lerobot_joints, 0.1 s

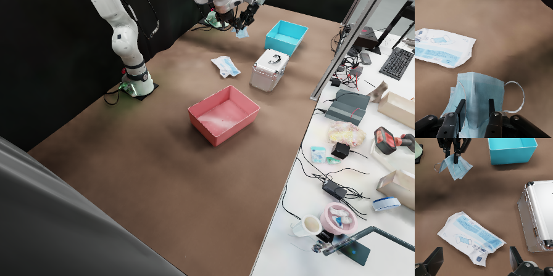R joints 37 -12 2 -134 37 139 -71, 394 -121 327, 4 54 -84, 100 -9 -1, 88. L joints -19 -10 -8 -150 -49 127 127, 307 244 174, -28 -52 -81, -88 47 1, 33. Camera 859 -1158 865, -29 50 -82, 85 52 2
{"right_j1.pos": 37.3, "right_j2.pos": -11.7, "right_j3.pos": 1.9, "right_j4.pos": -133.8, "right_j5.pos": 37.4, "right_j6.pos": 139.2, "right_j7.pos": -70.9, "right_grip.pos": 100, "left_j1.pos": -18.7, "left_j2.pos": -9.5, "left_j3.pos": -7.8, "left_j4.pos": -150.3, "left_j5.pos": -48.9, "left_j6.pos": 127.0, "left_j7.pos": 127.4, "left_grip.pos": 38}

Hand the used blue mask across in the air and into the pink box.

{"right_j1.pos": 39.1, "right_j2.pos": -7.2, "right_j3.pos": 1.8, "right_j4.pos": -132.6, "right_j5.pos": 44.0, "right_j6.pos": 142.9, "right_j7.pos": -77.5, "right_grip.pos": 100, "left_j1.pos": -20.8, "left_j2.pos": -8.0, "left_j3.pos": -10.2, "left_j4.pos": -146.4, "left_j5.pos": -54.6, "left_j6.pos": 130.0, "left_j7.pos": 121.4, "left_grip.pos": 0}
